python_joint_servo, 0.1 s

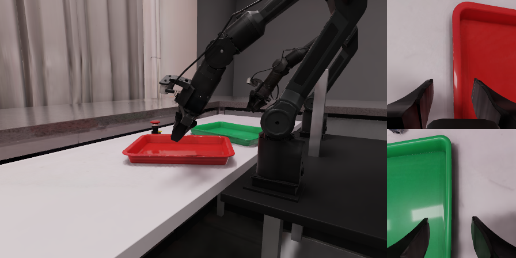R joints -1 66 -26 14 23 5, 251 -266 105, 53 11 -84, -20 -95 -24, 44. L joints 13 65 -23 -16 21 -5, 234 327 101, 52 5 -85, 46 -86 23, 44. Camera -120 795 224, 53 -82 -19, -84 -55 1
right.servo_j([-0.023, 1.149, -0.446, 0.249, 0.404, 0.089])
right.gripper.move(0.044)
left.servo_j([0.222, 1.133, -0.395, -0.273, 0.364, -0.088])
left.gripper.move(0.044)

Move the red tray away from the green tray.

right.servo_j([-0.031, 1.142, -0.459, 0.262, 0.448, 0.089])
left.servo_j([0.229, 1.164, -0.448, -0.290, 0.415, -0.101])
